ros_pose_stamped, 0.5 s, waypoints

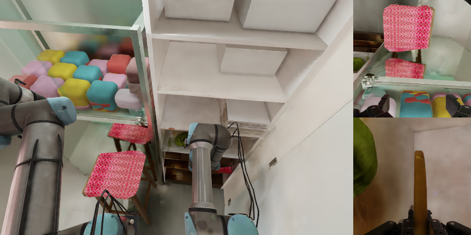R 719 -189 -186, 93 -17 -33, 33 -6 94, 19. L 379 471 402, 44 -1 -90, 2 100 0, 87. Camera -52 6 917, 64 -1 -77, 1 -100 2
right_pose: {position: {x: 0.7189, y: -0.1890, z: -0.1863}, orientation: {x: 0.629, y: 0.522, z: 0.369, w: 0.443}}
right_gripper: {position: 0.0195}
left_pose: {position: {x: 0.3791, y: 0.4709, z: 0.4022}, orientation: {x: 0.010, y: 0.974, z: -0.002, w: 0.228}}
left_gripper: {position: 0.0871}

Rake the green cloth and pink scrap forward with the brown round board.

right_pose: {position: {x: 0.8379, y: -0.3204, z: -0.2090}, orientation: {x: 0.614, y: 0.511, z: 0.384, w: 0.464}}
right_gripper: {position: 0.0000}
